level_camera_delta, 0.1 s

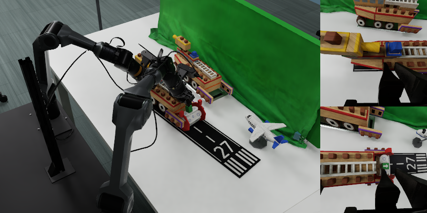R 99 867 990, 41 90 17, 64 -15 -75, 30. L -36 876 1107, 43 82 38, 65 0 -76, 24. Camera 994, 0 67 74, 100 0 0

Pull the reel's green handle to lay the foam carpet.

R502506502500499500499 L502504502500500499499
